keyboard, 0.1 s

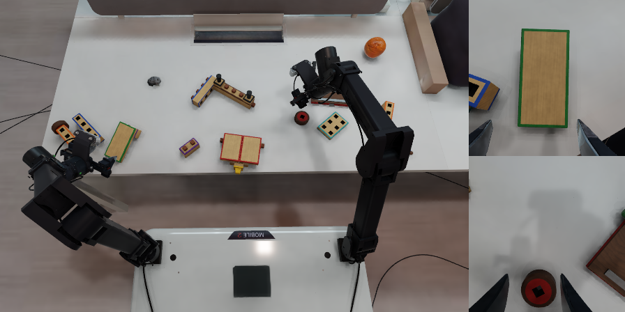R 233 821 533, -25 92 29, 84 6 54, 49. L -416 844 336, 30 69 66, 92 -1 -40, 80. Camera 907, 1 93 36, 100 -1 0

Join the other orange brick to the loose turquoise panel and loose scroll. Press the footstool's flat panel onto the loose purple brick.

R> d14 s1 k1 e2 L> d1 f2 w1 i1
